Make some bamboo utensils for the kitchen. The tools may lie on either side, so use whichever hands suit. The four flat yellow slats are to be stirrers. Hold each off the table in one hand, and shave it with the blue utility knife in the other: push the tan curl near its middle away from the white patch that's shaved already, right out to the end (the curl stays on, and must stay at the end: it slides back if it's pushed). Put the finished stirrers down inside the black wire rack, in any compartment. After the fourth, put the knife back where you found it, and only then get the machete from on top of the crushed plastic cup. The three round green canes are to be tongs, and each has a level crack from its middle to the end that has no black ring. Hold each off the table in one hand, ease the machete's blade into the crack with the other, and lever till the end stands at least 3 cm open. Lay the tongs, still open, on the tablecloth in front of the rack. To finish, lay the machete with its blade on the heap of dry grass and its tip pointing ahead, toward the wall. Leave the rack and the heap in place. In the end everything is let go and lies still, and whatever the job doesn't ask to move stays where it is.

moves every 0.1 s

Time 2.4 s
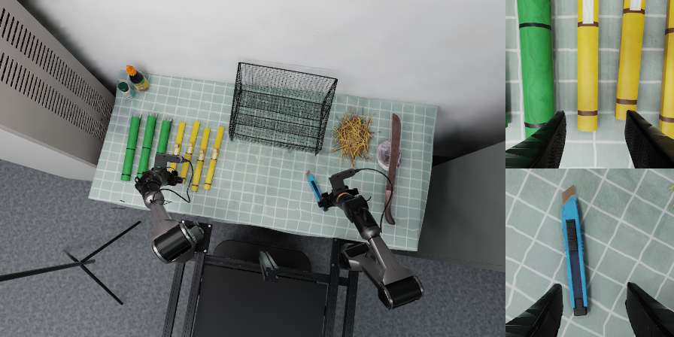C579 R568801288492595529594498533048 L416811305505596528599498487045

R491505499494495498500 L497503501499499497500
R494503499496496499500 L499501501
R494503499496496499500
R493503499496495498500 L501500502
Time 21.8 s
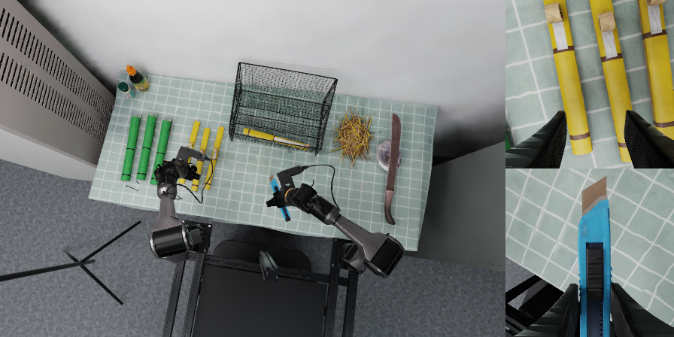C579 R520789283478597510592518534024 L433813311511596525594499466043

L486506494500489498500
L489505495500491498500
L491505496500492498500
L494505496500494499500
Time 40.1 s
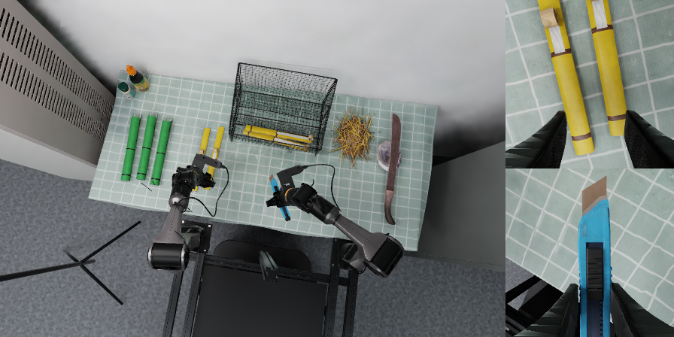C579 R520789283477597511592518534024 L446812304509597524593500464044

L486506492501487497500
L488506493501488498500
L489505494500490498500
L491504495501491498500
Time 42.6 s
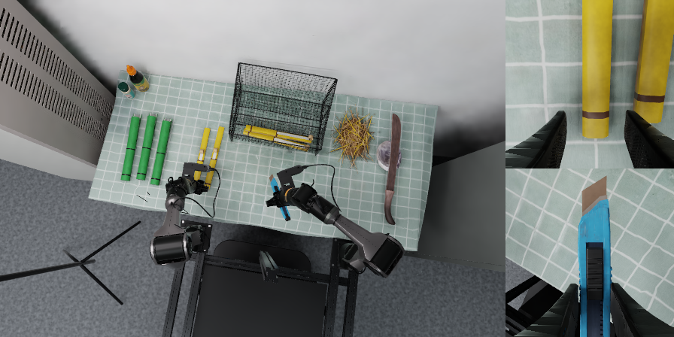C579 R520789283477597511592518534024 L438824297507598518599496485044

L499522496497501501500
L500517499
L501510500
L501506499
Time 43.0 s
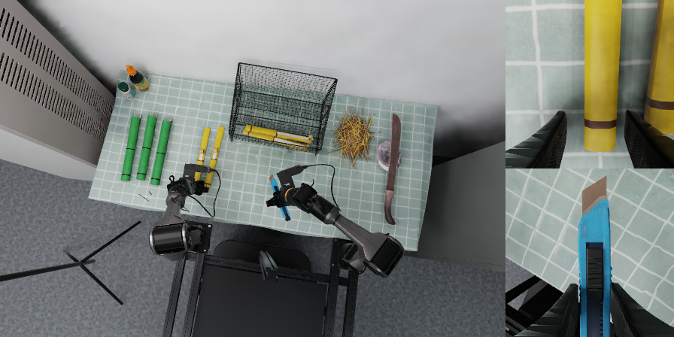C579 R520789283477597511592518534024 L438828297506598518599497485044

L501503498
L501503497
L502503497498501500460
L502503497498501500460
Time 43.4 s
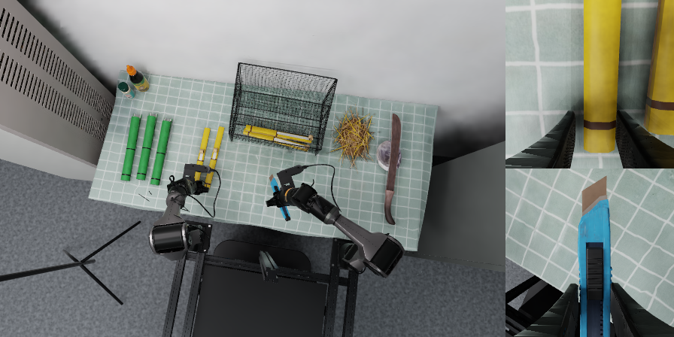C579 R520789283477597511592518534024 L438828297506598517599496485026

L501502498499501500471
L501502498499501500477
L501502498499501500477
L501501498499500500477
L501493497502500499490
L500485496505501499490
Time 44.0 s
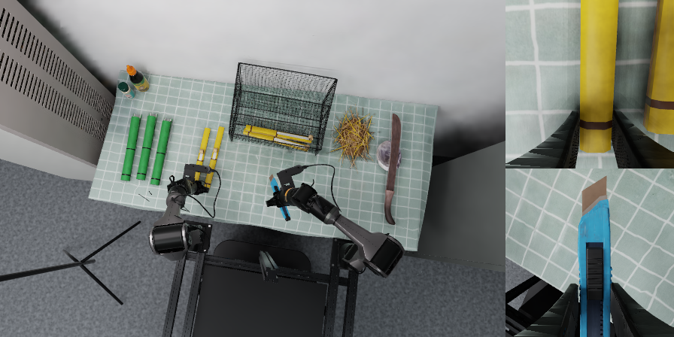C579 R520789283477597511592518534024 L438828296506598518599497484023

L500466492511501498490
L499449492516500497490
L502443491518502496490
L505444490518504496490
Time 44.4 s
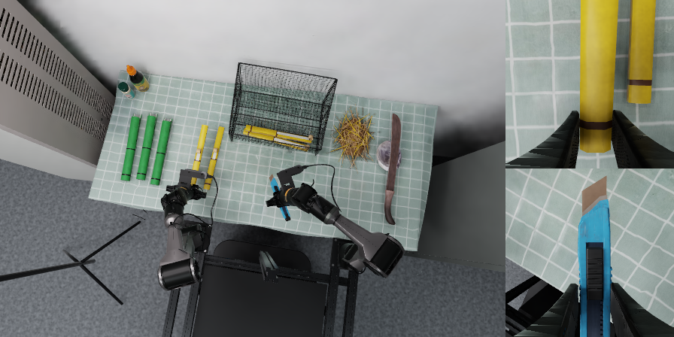C579 R520789283477597511592518534024 L438814293509594533598496482023

L514458494513510497490
L521469499509515498490
L528481503505520500490
L532488504503523501490
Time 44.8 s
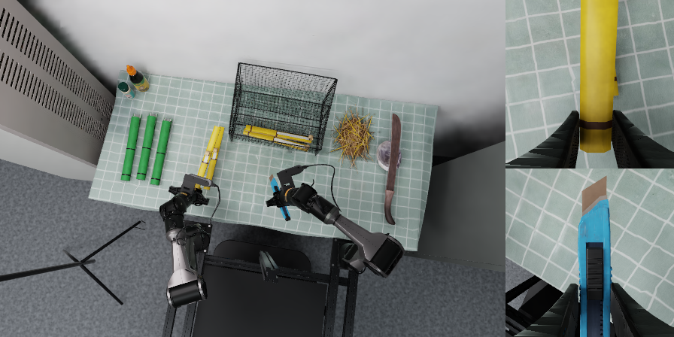C579 R520789283477597511592518534024 L445806291518591538594496465023

L533492505502524501490
L532494505501523502490
L532495506501523502490
L532494507502523502490
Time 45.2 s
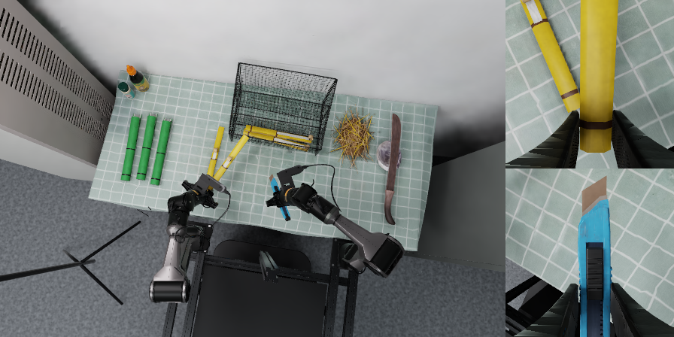C579 R520789283477597511592518534024 L457806290526592529580496440023

L532494508502523502490
L533495509502523502490
L533495509502523502490
L534495509502524502490
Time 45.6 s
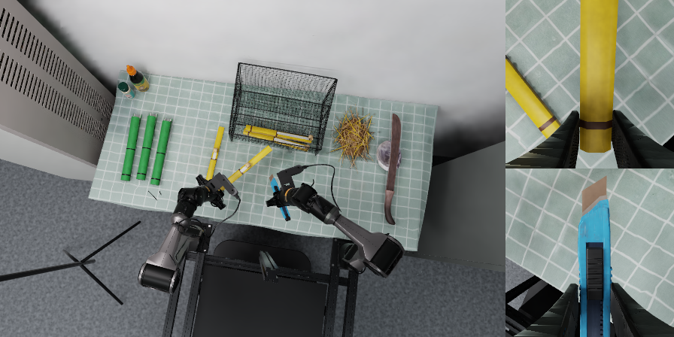C579 R520789283477597511592518534024 L468807290531593519562496422023

L534495508502524501490
L535495508502524501490
L534495507502523500490
L532494507502521500490
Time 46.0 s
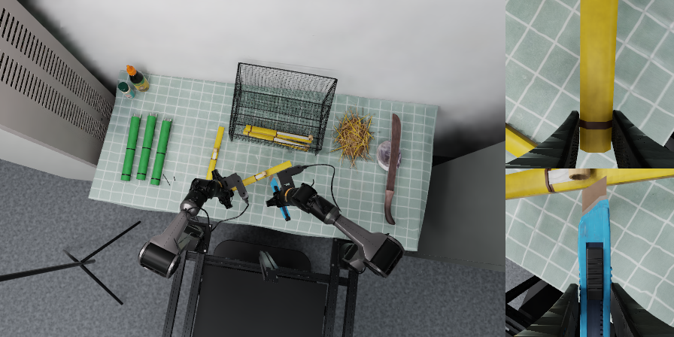C579 R520789283477597511592518534024 L477809290532595508538495408023

L526494507502516499490
L523494506501513499490
L520494505501511499490
L518494504501510499490
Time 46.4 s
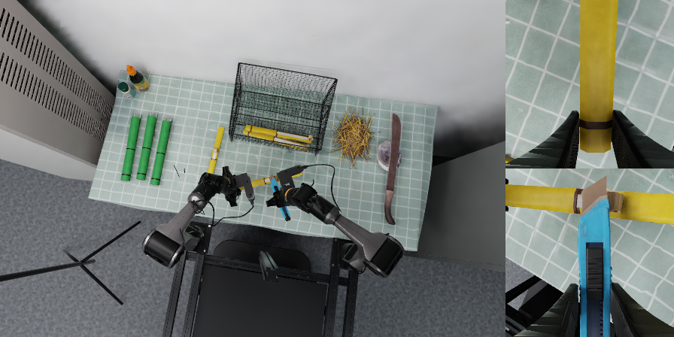C579 R520789283477597511592518534024 L483809291532595504524496403023

L515494503501508499490
L513494503501507499490
L510493503500505498490
L510493503500505498490
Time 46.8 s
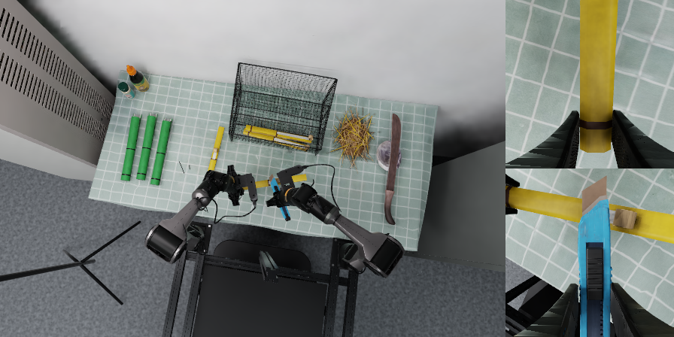C579 R520789283477597511592518534024 L486809291531595501516496401023

L511493502500506498490
L511494502500505499490
L509494502501504499490
L506493502
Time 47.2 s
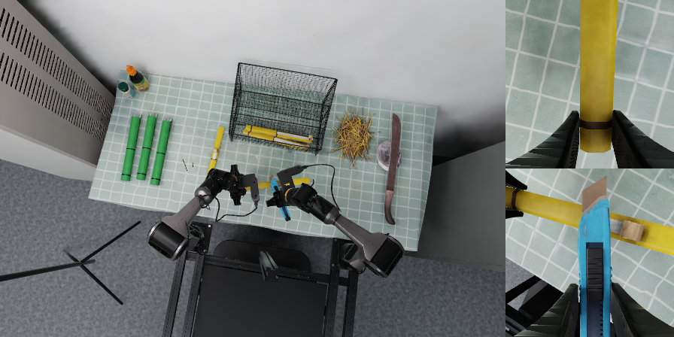C579 R520789283477597511592518534024 L488809291531595499512495401023

L504493503
L504493503
L504493503
L503493503
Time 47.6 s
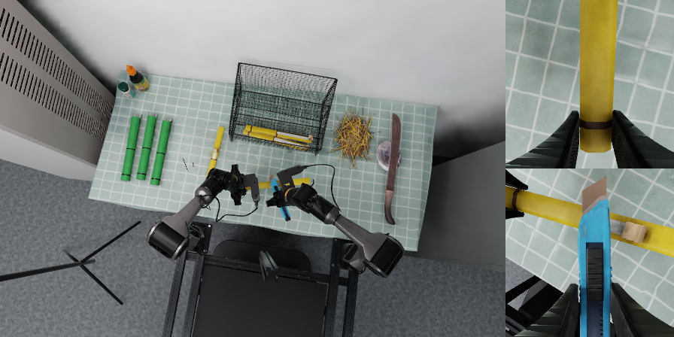C579 R520789283477597511592518534024 L489809291532595499511495401023

L502495502
L501497501
L501497501
L500498501
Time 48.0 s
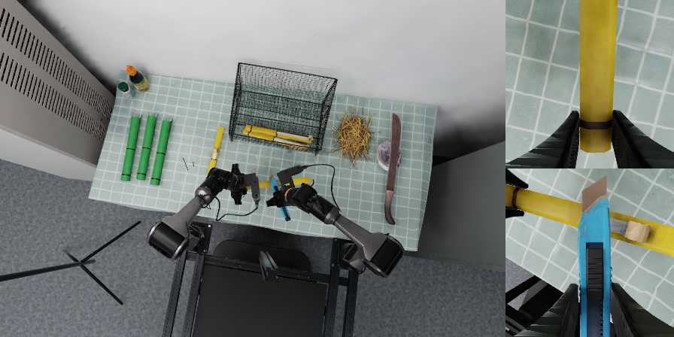C579 R520789283477597511592518534024 L489808292532595499511495401023

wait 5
R501504501
R502508503500500501490
R506513505
R509516506500500502490
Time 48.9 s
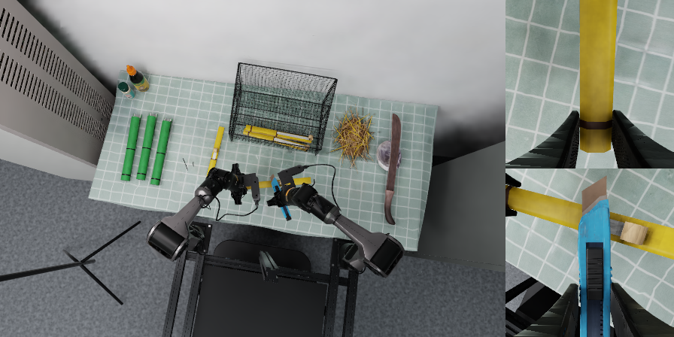C579 R522791284478597511592517534024 L489808292532595499510496401023

R518511505
R524505504
R532498503
R538496503
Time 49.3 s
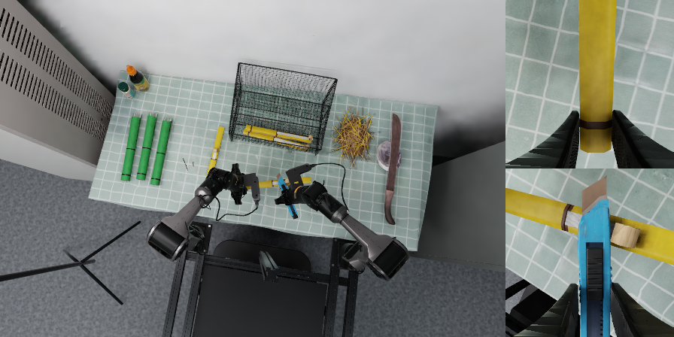C579 R529793285475596510592520534024 L489808292532595500511496401023

R540495502
R541495502
R541495501
R540494501
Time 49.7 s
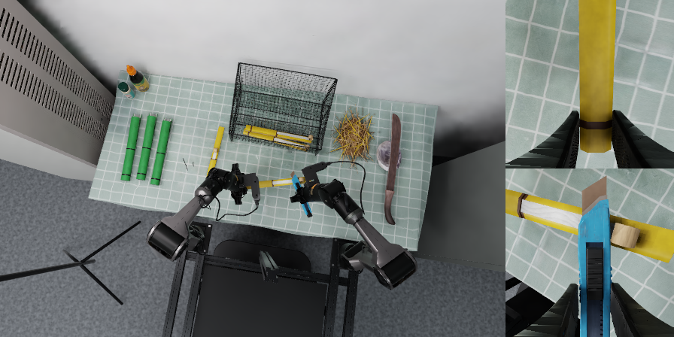C579 R540791286475596510592520534024 L490808292533595500511496401023

R533495501
R527496500
R516498499
R509499499
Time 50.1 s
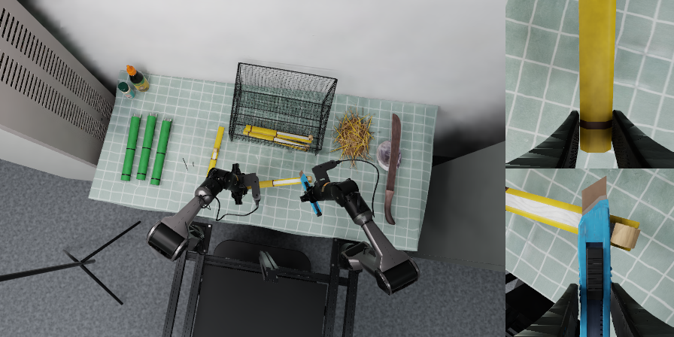C579 R548789287474596510591521536024 L490807292533594500511496401023

R507500499
R507500499
R502498498
R498495498
R489489497502503501490
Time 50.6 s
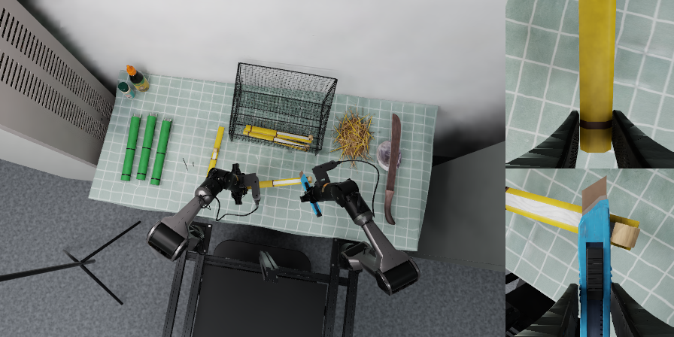C579 R548789286474596509592522534024 L490807292533594500510496401023

R482483497505502501490
R480481498507502502490
R482482499508502503490
R488487501507501503490
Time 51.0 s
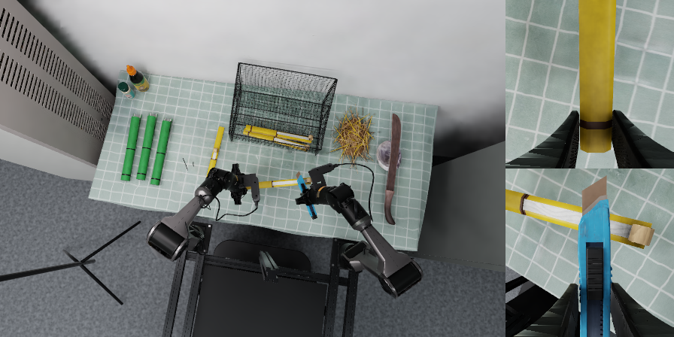C579 R544786285475596513593520532024 L489808291532595499509496401023

R492491503505500503490
R495493503504499502490
R495494503503499502490
R495495502503499502490
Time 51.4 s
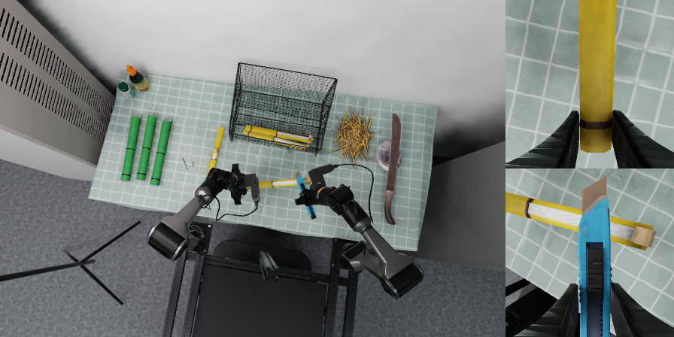C579 R543785285474595516593520532024 L489808291532595499509496401023

R495495503503499502490
R496495502
R498497502
R499498501
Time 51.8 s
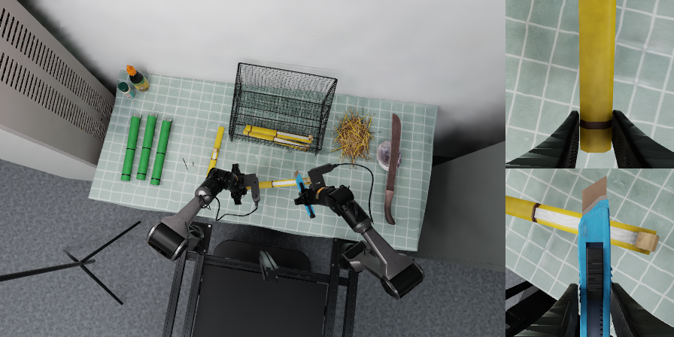C579 R542783285472594518592521533024 L489808291532595499509496401023

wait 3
L500497506
L499495512501502500490
L498490524503504501490
L497487533504507502490
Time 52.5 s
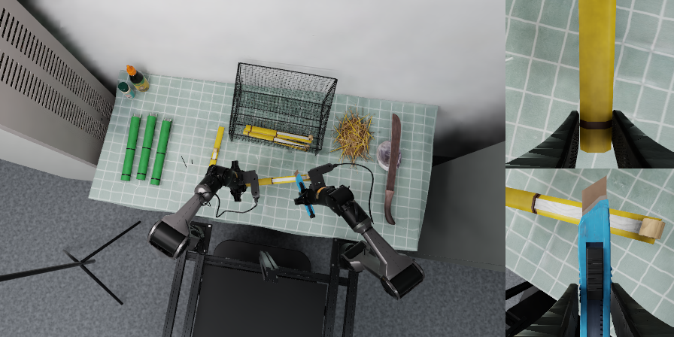C579 R542783285472594518592521533024 L489807294533595500510496401023

L496485538505508502490
L494485539506509503490
L494485539506509503490
L494486539506509503490
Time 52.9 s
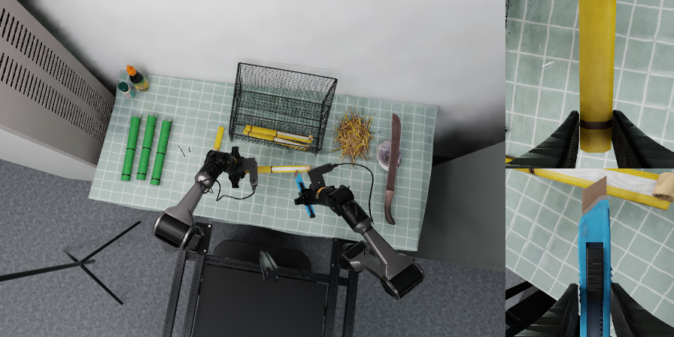C579 R542783285472594518592521533024 L488801308531595503502502400023

L494486539505509503490
L493486538505509503490
L493485538505509503490
L493485538505509503490
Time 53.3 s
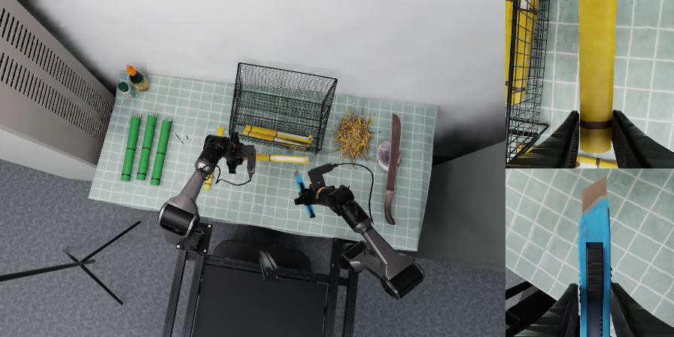C579 R542783285472594518592521533024 L486798318530595505495507400023

L496489539505507504490
L499493540506506504490
L502497540506505504490
L503499541506504503490
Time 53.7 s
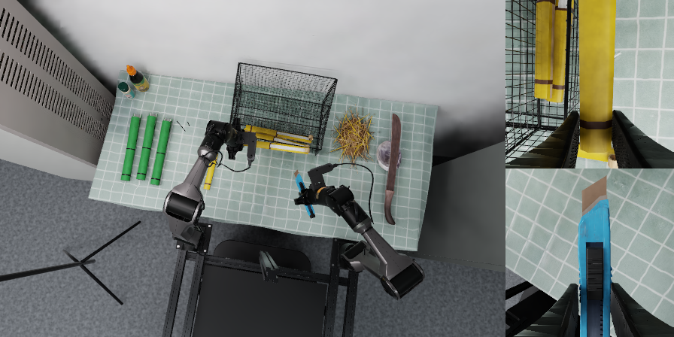C579 R542783285472594518592521533024 L486795333527596509488513402023

R496501499 L504500541506503503490
R493502499499500499490 L505500542506503503490
R485504498498500499490 L504500535505502503490
R480506499497501498490 L502499529504502503490
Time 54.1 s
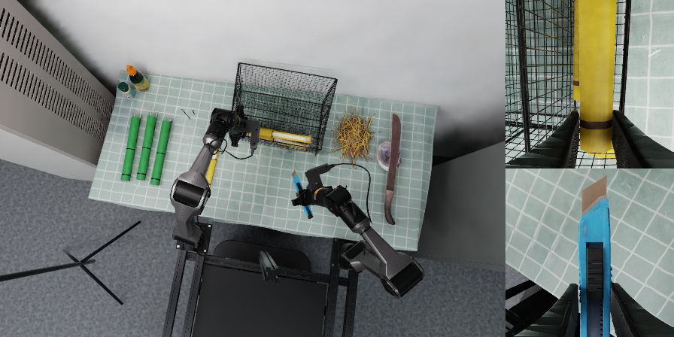C579 R539783285472594517591521535024 L488796345526596513486517403023

R475510498496501497490 L500499517502502502490
R473511498496501497490 L498499509
R473511498496500497490 L497502505501501503490
R473511498496500497490 L497506504502502505490
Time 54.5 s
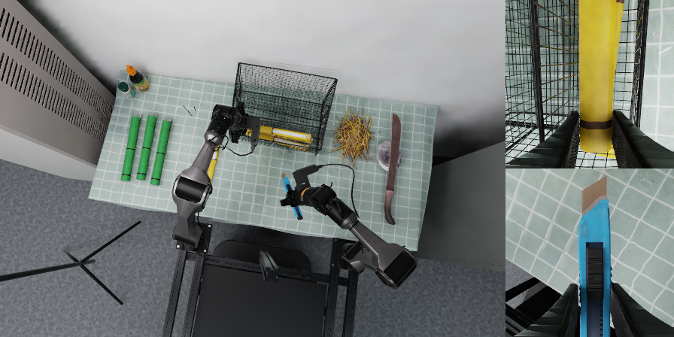C579 R530785284474595514592520534024 L488797347524596514485518403023

R473511498496500497490 L498512505503502507490
R474511498497501497490 L498518505503502509490
R480510499497501497490 L500522505503504510490
R486509499498501497490 L500523504503505511490
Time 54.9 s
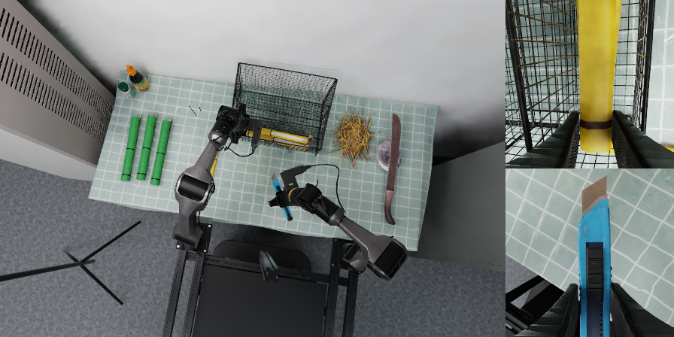C579 R522787283475596511592520534024 L487802348516598514480517404023

R493507500 L499519504503505510490
R498506500 L499515504504504509490
R500505500 L499509504503503506490
R501505500 L500505503502502503490
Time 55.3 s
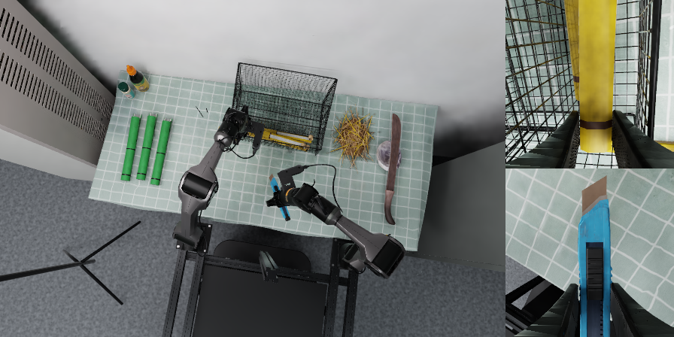C579 R520787283476596511592519534024 L486806348509598516476518405023

R501505500 L500502502501501502514
R501504500 L500502502501501501508
R501503500 L500502502501501501506
L500502502
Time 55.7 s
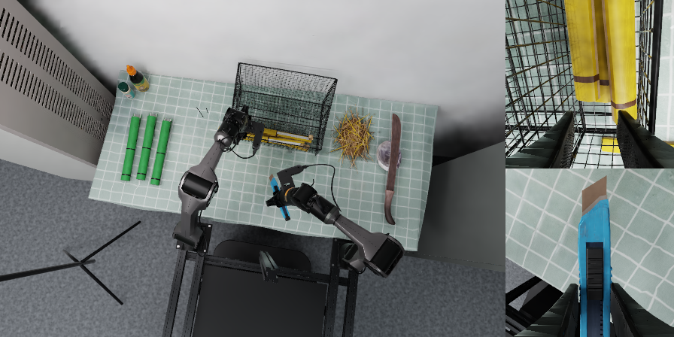C579 R520788283477597511592518534024 L486806348509598516476518405032

L500502502
L500502501
hold
L501494500500501498500
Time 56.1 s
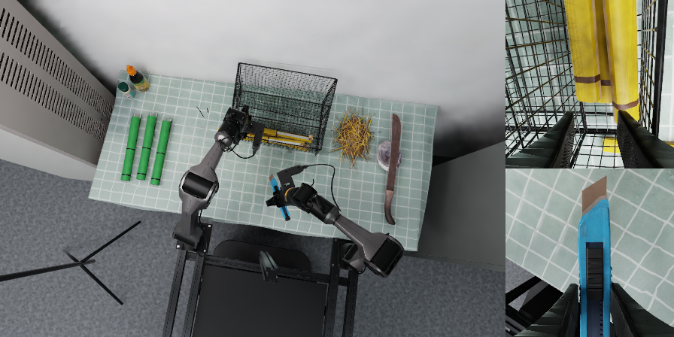C579 R520789283477597511592518534024 L486807349508598516475518405031

L500489498499502495500
L500477495497503489500
L499465491495502484500
L495463483495498484500
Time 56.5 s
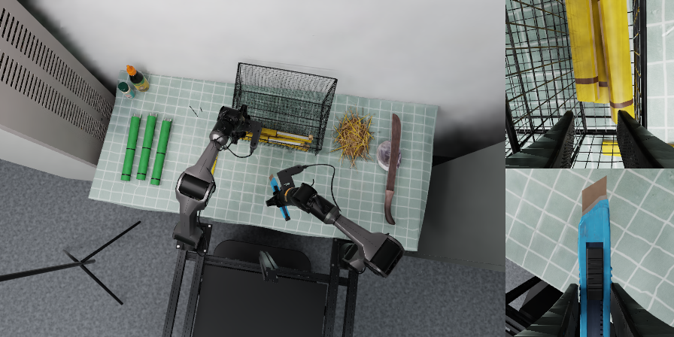C579 R520789283477597511592518534024 L487802347519597513474518405031

L493466476496494486500
L490478467497488491500
L487489461496484494500
L485496462496479495513
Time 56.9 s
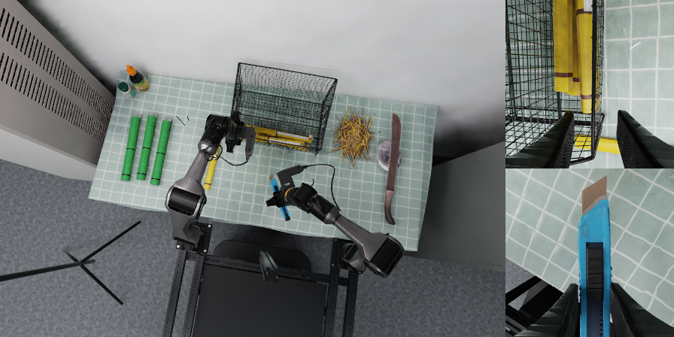C579 R520789283477597511592518534024 L484795336526596512487516402034

L484499468498477495513
L483503475498475495507
L482506480498474496500
L481509483498473496500
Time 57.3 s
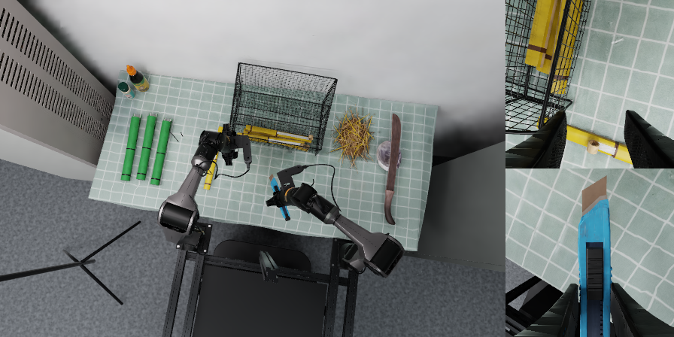C579 R520789283477597511592518534024 L479797327525596516513513402043

L481509484498473496500
L479510484498473496500
L479510484498472496500
L479510484498472496500
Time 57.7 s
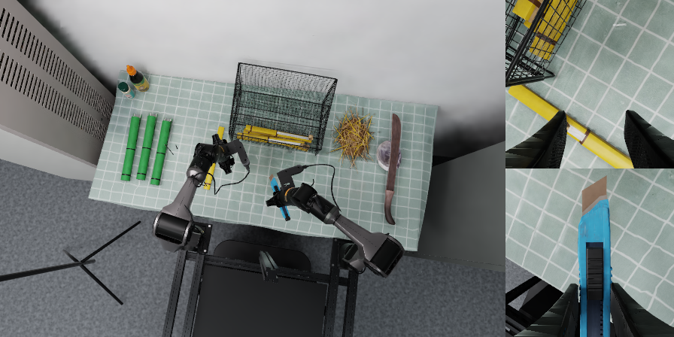C579 R520789283477597511592518534024 L473802321523595519541509409043

L479510485498473497500
L479510485498473497500
L479510485498473497500
L479510484498473497500
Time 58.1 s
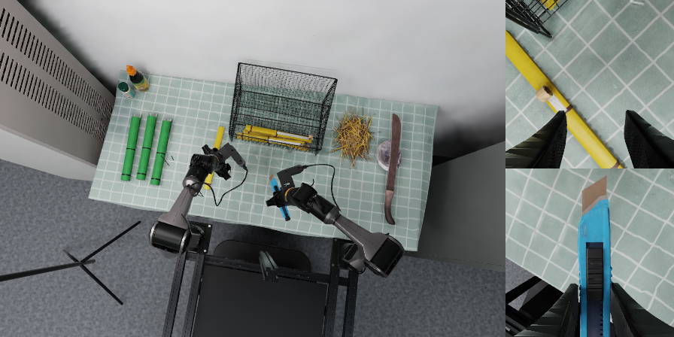C579 R520789283477597511592518534024 L467806315519596522565505424043

L479511484499473497500
L479511484499473497500
L478511484499473496500
L479510485498473496500
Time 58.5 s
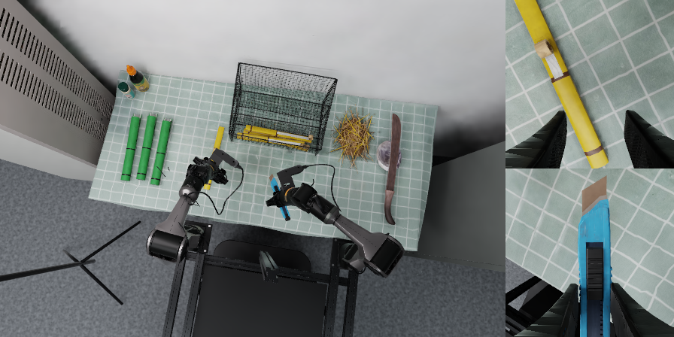C579 R520789283477597511592518534024 L461810310515596524582502443043

L481509487499476497500
L486507490499481498500
L488505493500484498500
L489504494500486498500
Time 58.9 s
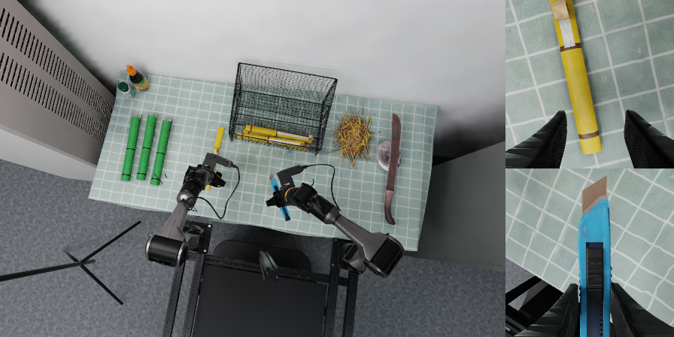C579 R520789283477597511592518534024 L456813306511596525593499464043

L490503495500488498500
L491502495500490499500
L493502496500491499500
L493502496500491499500
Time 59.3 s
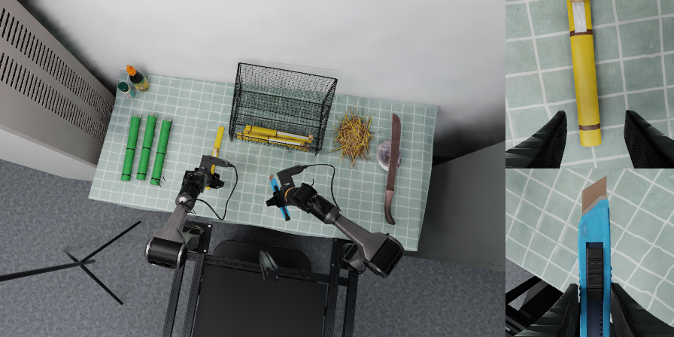C579 R520789283477597511592518534024 L454815304510597524596497473043

L492502496501491499500
L493501497501492499500
L495500499501495499500
L497499500501497499500
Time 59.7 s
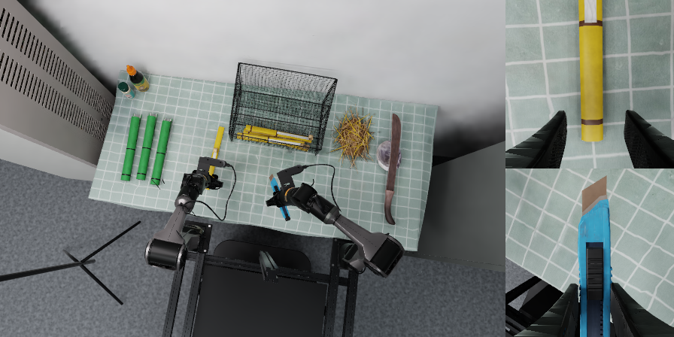C579 R520789283477597511592518534024 L453815303508597525598497479043

L498499501
L498499501
L499498501
hold
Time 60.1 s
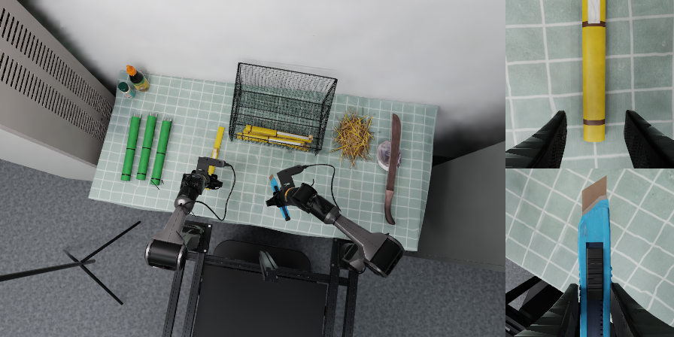C579 R520789283477597511592518534024 L452815303508596525598497480043

hold
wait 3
L499506497498500501500
L498512493496500501500
L497522488493500502500
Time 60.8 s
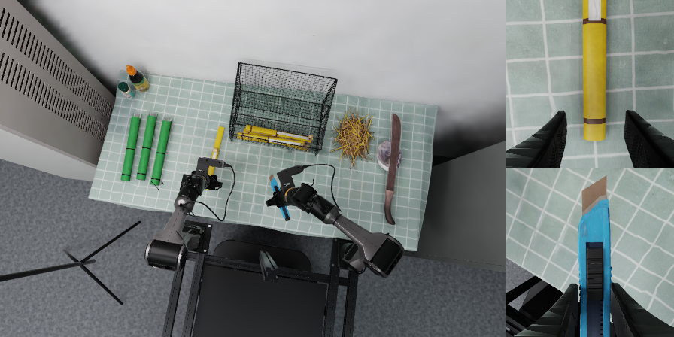C579 R520789283477597511592518534024 L452817302508597524598497481043

L496530484491501502500
L497531487492501502500
L499528492495501501500
L500521497
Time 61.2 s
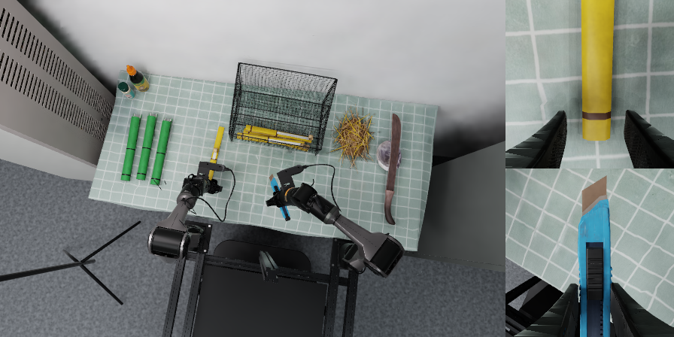C579 R520789283477597511592518534024 L451826298507598517598497481043

L500517499
L500510499
L500506499
L500504498
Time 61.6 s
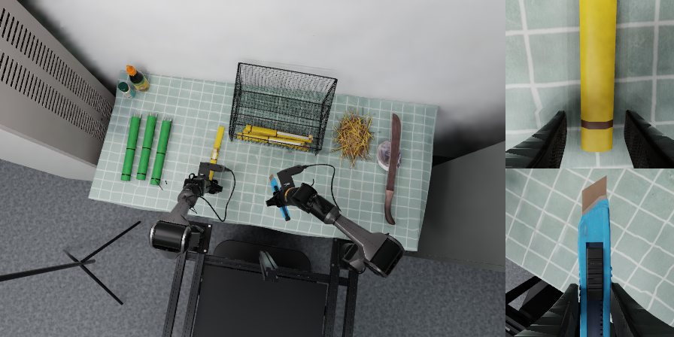C579 R520789283477597511592518534024 L451828298507598518598496481043

L500503498
L500503498498500501460
L500503498498500501460
L500502498498500501471
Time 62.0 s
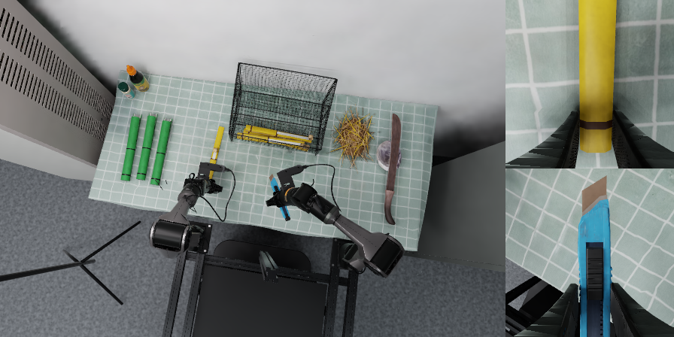C579 R520789283477597511592518534024 L451829298507598517598496481023

L500502498499500500477
L500502498499500500477
L500501499499500500477
L498493498501500500490
L497485497504500499490
L494466494510500498490
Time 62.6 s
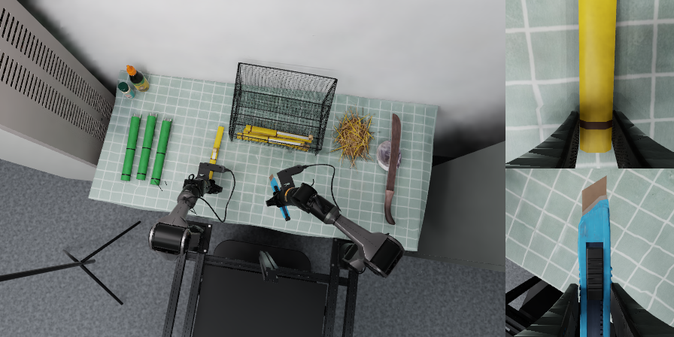C579 R520789283477597511592518534024 L451826297507598519598496482023

L492449493515501497490
L492441492518502496490
L492439491518504496490
L499452493514509497490
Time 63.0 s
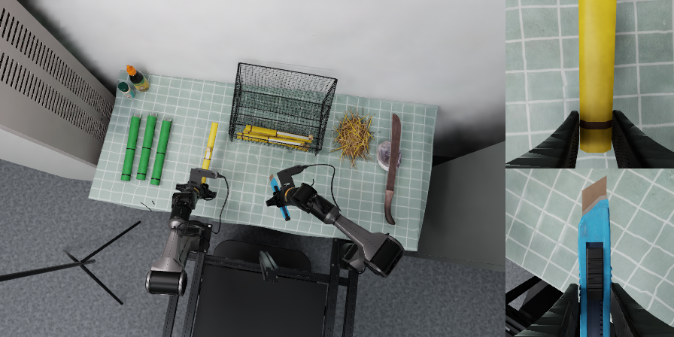C579 R520789283477597511592518534024 L447809295511593535598496480023

L507463497511513498490
L515478501507519499490
L519488503504522500490
L522492504503525500490
